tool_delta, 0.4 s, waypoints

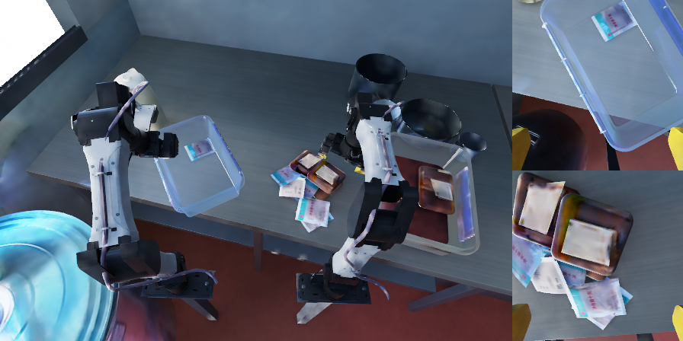R 254 702 503, -1 98 18, 89 9 -45, 94. L -283 579 463, 0 87 49, 100 1 -3, 94. Camera 890, -1 83 56, 100 1 0

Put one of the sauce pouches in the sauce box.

R514483595486482536500
